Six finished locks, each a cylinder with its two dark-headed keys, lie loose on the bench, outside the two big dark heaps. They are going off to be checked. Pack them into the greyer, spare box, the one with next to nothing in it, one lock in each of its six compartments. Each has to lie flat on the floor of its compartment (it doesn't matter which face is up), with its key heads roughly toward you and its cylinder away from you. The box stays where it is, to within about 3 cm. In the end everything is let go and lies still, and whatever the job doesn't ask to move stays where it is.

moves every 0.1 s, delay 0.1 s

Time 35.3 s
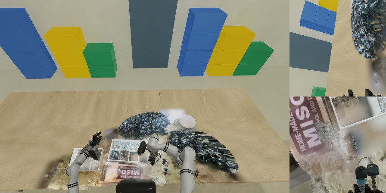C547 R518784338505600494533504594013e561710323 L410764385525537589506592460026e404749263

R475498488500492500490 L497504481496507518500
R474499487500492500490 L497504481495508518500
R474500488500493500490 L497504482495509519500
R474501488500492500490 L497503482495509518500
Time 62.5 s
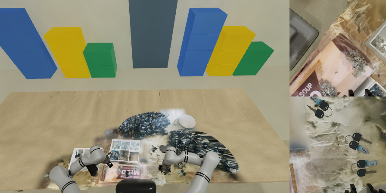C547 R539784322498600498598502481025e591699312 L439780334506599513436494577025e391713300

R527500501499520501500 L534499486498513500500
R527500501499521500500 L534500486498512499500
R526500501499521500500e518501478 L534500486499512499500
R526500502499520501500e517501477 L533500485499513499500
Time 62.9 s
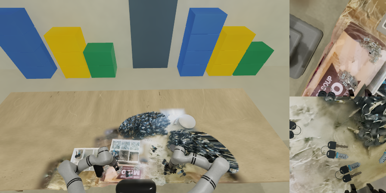C547 R550783323496600498587502451025e601697302 L454780329509599509452496588025e400714307

R528502500499520501500 L534499485499513499500
R527502501499521500500 L533500486499513499500
R524502501499519500500 L532500487499512499500
R514501501499511500500 L520500491499507500500
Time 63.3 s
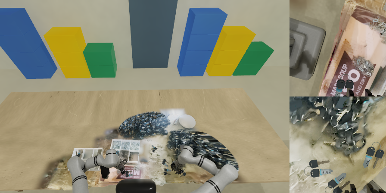C547 R561784324495600498570502428025e606696295 L467780323511599506468498595025e408715312

R511502500499511500500 L517501493499507499500
R510503501499513501500 L517502493499508499500
R511503501499512501500 L518502493499507499500
R506501501500507500500 L511501496500504500500
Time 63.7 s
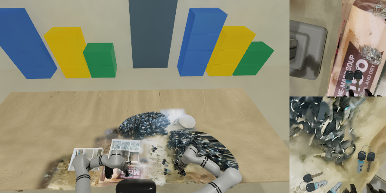C547 R564785324494600497559501419025e608696292 L473780321513599504476500597025e413716314

R504502501500508500500 L508502497500505499500
R504503501500510501500 L508503496500506499500
R505504501499510500500 L508504496499506499500
R505503501499509500500 L508504497499506499500
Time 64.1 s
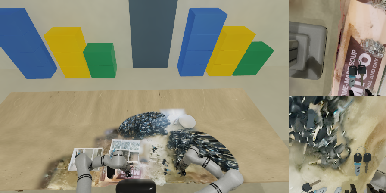C547 R566786324494600498546501411025e609696290 L477782319514599502484500599025e416716315

R502505501500505500500 L505505498500503500500
R501507501 L503506499
R500508500 L502506499
R500505500 L502504499
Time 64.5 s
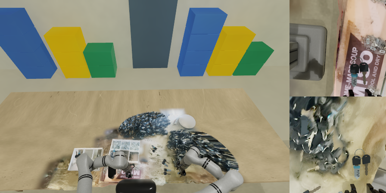C547 R567788324494600498542501409025e609697289 L478783319514599502487500599025e417717315

hold
hold
hold
hold
hold
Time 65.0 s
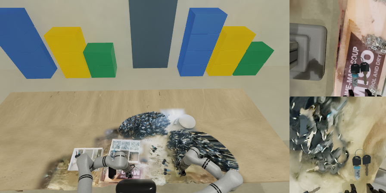C547 R567789324494600498542501409025e609698289 L478784319514599502487500599025e417718314

hold
R504508502499501500500 L498509500
R508516504 L497518500
R506512502 L498514500
R502511500 L499511500
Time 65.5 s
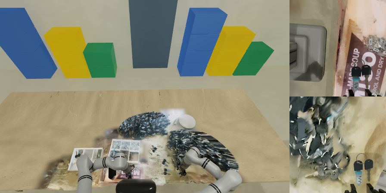C547 R569793325494600497541500409025e609700289 L477789319514599502487500599025e416720313

R502513501 L500512500
R502513500 L499512499
R501510500 L500509500
R500508500 L500508500
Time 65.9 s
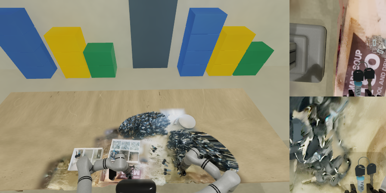C547 R570797325494600497541500409025e609703289 L477793319514599502487500599025e415722311

R500508500 L500507500
R500506499 L500505500
R500506499 L500505500
R500507500 L500507500
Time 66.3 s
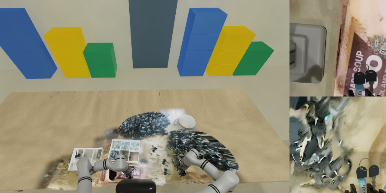C547 R570800325494600497541500409025e608704289 L477795319514599502487500599025e415724311

R500506500 L500506500
R500502499500501500475 L500502500500500500475
R500501499500501500475 L500500500500501500475
R500500500500500500486 L500500500500501500486
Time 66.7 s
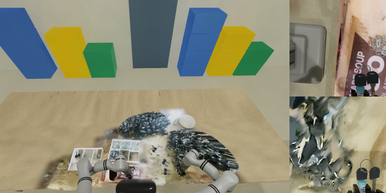C547 R570802325494600497540500408012e608705289 L477797319514599502488500599013e415724310

R500500500500500500489 L500500500500500500489
R500500500500500500489 L500500500500500500489
R500500500500500500489 L500500500500500500489
R500489500500497500490 L500491500500498500490
R499478500500493500490 L500481500500497500490
R496472501501486500490 L495475504500494500490
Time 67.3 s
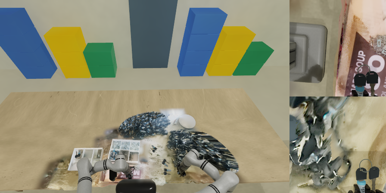C547 R570798324494600496544499410012e608703289 L478794318514599501485501599013e415723311

R492472503502481500490 L490475507500490501490
R487475502502480499490 L484479511500489502490
R483477502502480499490 L481482514500489501490
R477481501502479500490 L477487516500488501490
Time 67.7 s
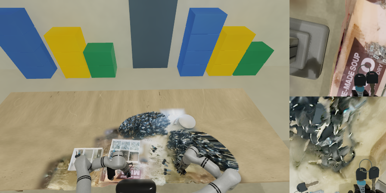C547 R565789324495600496567501426012e607698292 L473785322513599503471501596013e412719312

R475485502502479500490 L475491516500488501490
R473489501502479500490 L474494516500488501490
R472492500502479499490 L474496516500488501490
R471495499501479499490 L474498516500488501490
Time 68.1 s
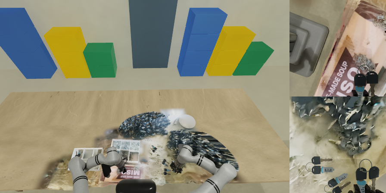C547 R557785324496600497583502445012e604697298 L464782327512599504457501590013e407717311

R470496501501479500490 L474499516499488501490
R471497500501479500490 L474499516499488501490
R471498500502479499490 L474499516500488501490
R471498500501479499490 L474500516501488501490
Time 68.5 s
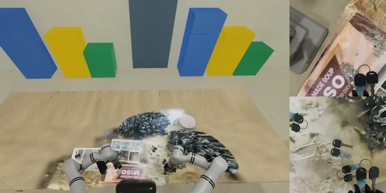C547 R545784323498600498597501474012e596699308 L453782334510599505441501581013e401715307

R470498500501478500490 L474500517501487501490
R471499500501479500490e474509520 L475500517500487500490
R471499500501479499490e472508519 L475499517500488500490
R470499500501479499490 L474499516500488501490
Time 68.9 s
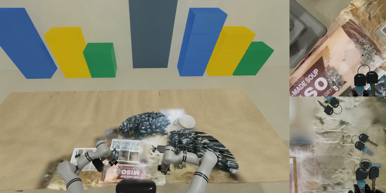C547 R535784323499600498600501500012e587701315 L444782339509599507429501571013e397714305

R470498500501479499490 L474499517501488501490
R472498500501479499490 L475500517501488500490
R471499500501479499490 L475500516501488500490
R471499499500480499490 L474499516500488500490
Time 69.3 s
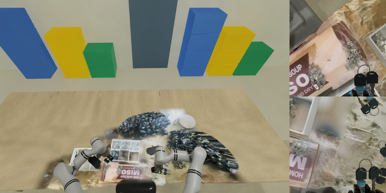C547 R522784322501600499595500533012e573702322 L433782346507599509417500556013e393713303

R471498499500480499490 L474499517500488500490
R472498499500479499490 L475499517501488501490
R472499498500479499490 L475499516501488501490
R471499498500480499490 L475499516501488500490
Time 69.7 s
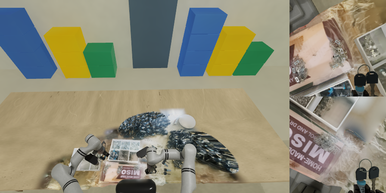C547 R511784322502600499581499558012e561702325 L423782352505599510409500541013e392711302

R471499498500479499490 L474499517501488500490
R471499498500479499490 L475499516501489500490
R472499498500480499490 L475499517501489500490
R471498498500480500490 L477500517501488500490
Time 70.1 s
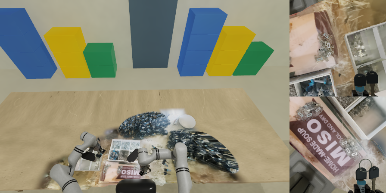C547 R502784321504600499564498577012e550701326 L414783358503599511404500528013e391710302

R471498498500480499490 L477501516502488500490
R471499497500480499490 L481502514502488500490
R471500497500479499490 L483503511501488500490
R472501497500479499490 L489505508501490500490
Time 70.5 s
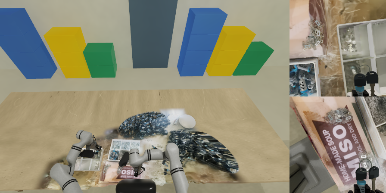C547 R491784320505600500539498592012e538700325 L406784363501599513401500511013e392710302

R474502497500481499490 L495507506501491499490
R483501498500489499490 L498506503501495499490
R487502498500489499490 L499506501
R487503499499485499490 L500506500
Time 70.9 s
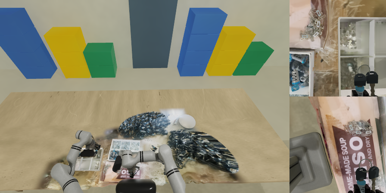C547 R482785320506600501515499599012e528700322 L403786365501599515400500501013e392710302

R488503498499487500490 L500505500
R491504499500488500490 L499503499
R494505499500488499490
R494505500500488499490
